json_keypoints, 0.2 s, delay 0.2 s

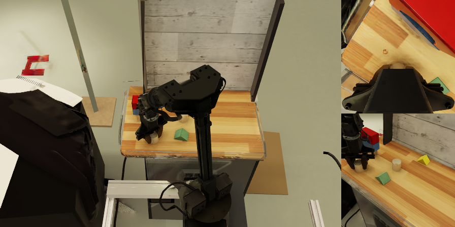R 219 136 20, 1 0 -100, 62 -78 1, 28. Camera -298 70 809, 60 2 -80, 2 -100 0
{"arm": {"points": [218.6, 136.5, 140.3, 204.6, 154.8, 20.1, 234.3, 117.3, 20.5]}}

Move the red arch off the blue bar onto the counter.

{"arm": {"points": [221.8, 132.4, 164.8, 198.5, 162.6, 44.8, 246.7, 104.2, 44.7]}}
